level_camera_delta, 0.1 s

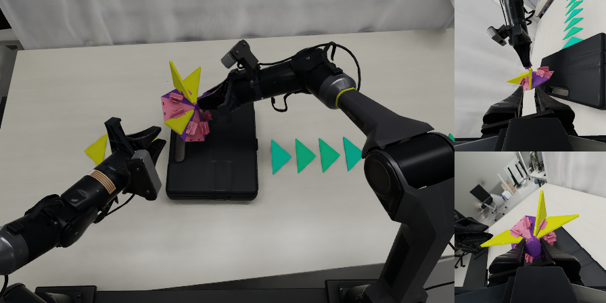R -18 570 404, -84 53 7, 33 42 84, 26. L -112 549 297, 51 30 81, 22 86 -46, 22. Camera 762, 4 90 44, 100 -4 0

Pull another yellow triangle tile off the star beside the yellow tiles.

R500500500500500500474 L504497501500502500501
